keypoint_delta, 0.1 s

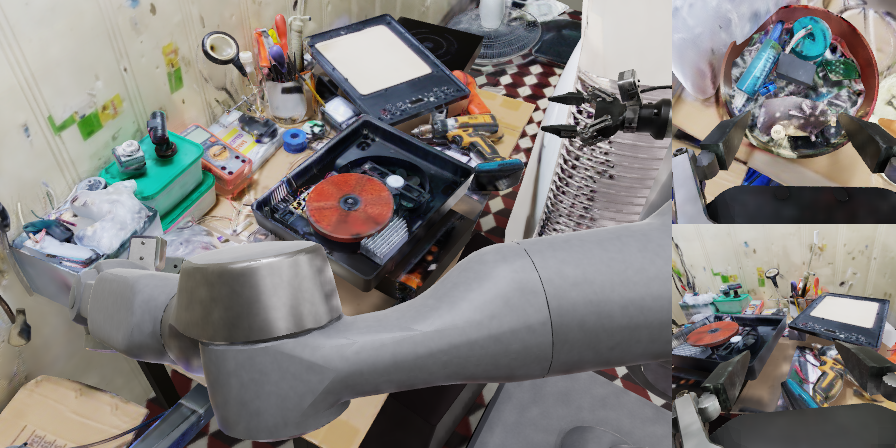R 386 611 819, -90 22 37, 37 -4 93, 88. L -245 789 503, 3 87 50, 100 0 -5, 87. Camera 833, 0 74 67, 100 0 0

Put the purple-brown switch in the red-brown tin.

R500500500500500500500500500 L501500500505500500496501501
